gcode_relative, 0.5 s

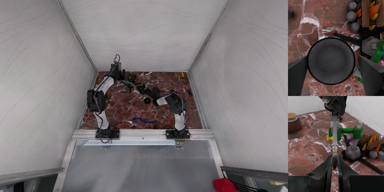R 393 53 163, 54 83 11, 83 -55 7, 8. L 516 241 163, 77 0 -64, -5 -100 -5, 78. Camera -178 4 964, 51 -1 -86, 0 -100 1

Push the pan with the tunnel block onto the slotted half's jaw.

T1 G91 G1 X0.0 Y0.0 Z1.0 A0.1 B-0.1 C0.0 S0.0
T2 G91 G1 X-6.3 Y-9.5 Z-1.7 A-0.2 B0.0 C0.5 S76.8
